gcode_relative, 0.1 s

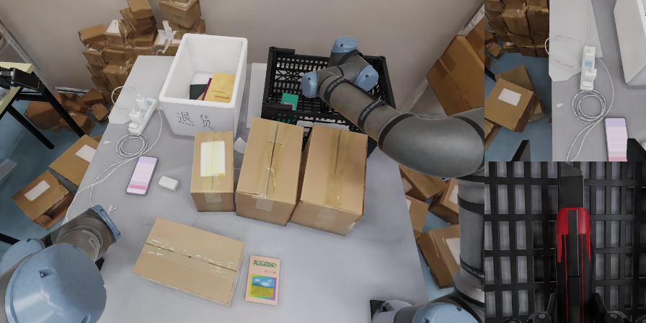R 719 -275 55, -12 -4 -99, -99 -2 12, 35. L 378 557 426, 47 0 -88, 0 -100 0, 88. Camera -42 -47 902, 51 7 -86, 14 -99 0

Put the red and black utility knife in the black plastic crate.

T1 G91 G1 X0.5 Y0.2 Z-0.1 A0.0 B0.0 C0.0 S0.0
